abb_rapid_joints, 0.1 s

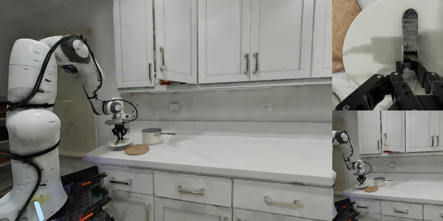R joints 21 5 20 -140 -4 148 -4, 375 329 73, 4 3 -100, -73 69 -1, 22. Camera 153 -599 350, 61 79 -5, 79 -61 -2
MoveAbsJ [21.0,4.8,19.9,-140.2,-4.2,147.6,-3.5], vmax, fine, tool0;
g_MoveTo 21.7;

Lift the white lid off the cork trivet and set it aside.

MoveAbsJ [23.7,9.7,20.9,-133.8,-6.7,145.0,1.0], vmax, fine, tool0;
g_MoveTo 0.0;
